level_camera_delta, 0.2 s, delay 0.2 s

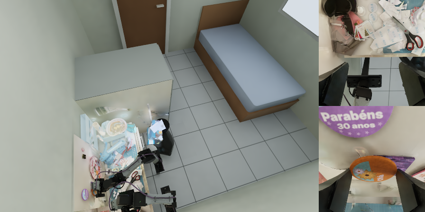R -490 1342 69, -94 23 -26, -27 -1 96, 74. L -204 1265 -11, -46 87 -14, -26 2 96, 87. Camera 1583, 0 85 52, 100 0 0

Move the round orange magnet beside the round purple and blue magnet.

R501459518452509490459 L500500500
